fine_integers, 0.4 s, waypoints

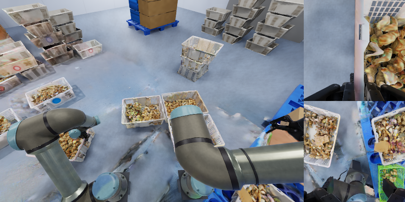R 111 -527 745, -6 19 -98, -94 -34 -1, 88. L 382 637 154, -21 3 -98, 13 99 0, 16. Camera -41 8 1238, 63 -1 -78, -3 -100 -1
11114,-52731,74521,-24635,17324,2429,8760,38229,63656,15389,-1965,-29179,-181,1580

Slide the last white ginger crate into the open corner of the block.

11123,-52714,74537,-24644,17327,2417,8748,38156,62602,15718,-2011,-29248,-197,37
